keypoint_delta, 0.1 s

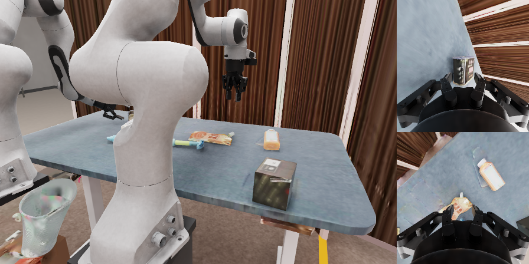R 149 203 1023, 0 100 0, 55 0 -83, 48. L -399 333 1271, 82 51 26, 49 -86 16, 60. Camera 393, 0 33 94, 100 0 0

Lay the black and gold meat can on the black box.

R500500500 L509506504500501501499500501
